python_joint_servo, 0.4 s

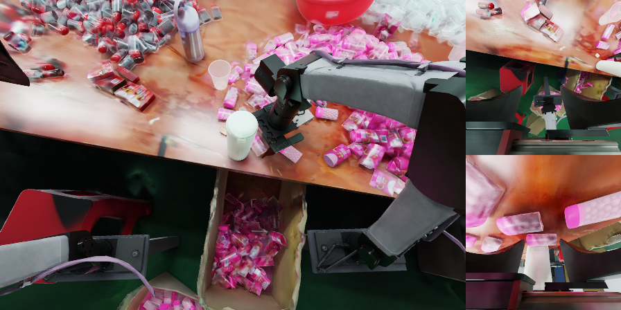R joints 30 115 77 -53 -7 92, 282 -87 22, -7 10 -99, -88 -47 1, 80. L joints 10 85 110 -87 6 10, 276 356 311, 48 -2 -88, -3 -100 1, 87. Camera 52 1 558, 34 -2 -94, -3 -100 1
right.servo_j([0.528, 1.999, 1.340, -0.919, -0.119, 1.607])
right.gripper.move(0.080)
left.servo_j([0.180, 1.486, 1.919, -1.515, 0.109, 0.182])
left.gripper.move(0.087)

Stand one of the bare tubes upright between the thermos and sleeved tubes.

right.servo_j([0.526, 2.012, 1.330, -0.893, -0.133, 1.595])
